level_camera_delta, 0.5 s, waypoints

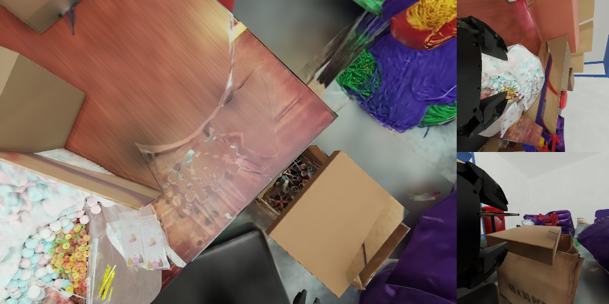R 331 907 -386, 36 16 92, -6 99 -15, 82. L -499 572 -367, 4 57 82, 100 -2 -3, 82. Camera 841, 8 100 5, 100 -8 0

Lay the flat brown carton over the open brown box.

R500502498498500500499
